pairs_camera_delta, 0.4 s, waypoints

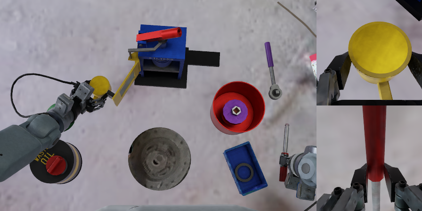R 420 175 1304, 2 3 100, -99 -15 2, 22. L -196 -63 1335, 44 -46 77, 80 58 -11, 68. Camera 1329, 0 -19 -98

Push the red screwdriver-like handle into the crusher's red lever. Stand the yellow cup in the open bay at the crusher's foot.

R: position x=+2 y=-4 z=-21 rotation rx=+0.0 ry=+0.1 rz=+0.0 grip=-22 | L: position x=-2 y=-5 z=-18 rotation rx=-0.1 ry=-0.1 rz=-0.2 grip=-41
